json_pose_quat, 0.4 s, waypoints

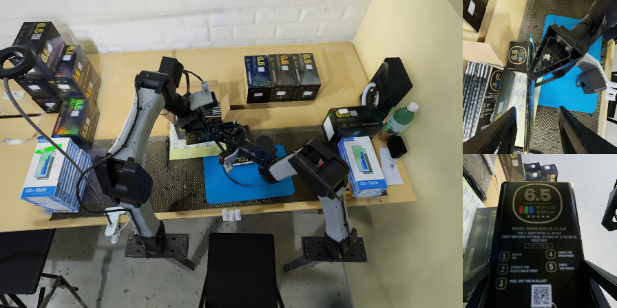R 365 99 137, 49 87 4, 6 -8 99, 93. L 351 148 242, 14 -51 -85, -95 -31 4, 44. Camera -139 45 948, 47 1 -89, 2 -100 0
{"right": {"position": [0.365, 0.099, 0.137], "rotation": [0.151, 0.208, 0.662, 0.705], "gripper": 0.093}, "left": {"position": [0.351, 0.148, 0.242], "rotation": [0.176, 0.782, -0.559, 0.214], "gripper": 0.044}}

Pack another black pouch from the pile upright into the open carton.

{"right": {"position": [0.355, 0.104, 0.146], "rotation": [0.142, 0.191, 0.653, 0.719], "gripper": 0.078}, "left": {"position": [0.357, 0.147, 0.240], "rotation": [0.169, 0.779, -0.563, 0.221]}}
